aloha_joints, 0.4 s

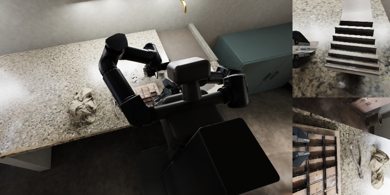R joints -37 -43 59 -149 -59 64 4, 197 62 34, -3 78 -63, 100 2 -2, 19. L joints -109 18 -117 -112 98 65 34, 459 58 29, 58 2 -82, -82 -2 -58, 15. Camera -270 266 904, 51 -14 -85, -26 -96 0
[-1.904, 0.311, -2.037, -1.951, 1.713, 1.139, 0.593, 0.14, -0.647, -0.745, 1.029, -2.606, -1.024, 1.112, 0.065, 0.18]

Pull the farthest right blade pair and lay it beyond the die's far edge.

[-1.989, 0.343, -1.965, -2.004, 1.816, 1.209, 0.446, 0.15, -0.645, -0.754, 1.047, -2.592, -1.023, 1.139, 0.067, 0.17]
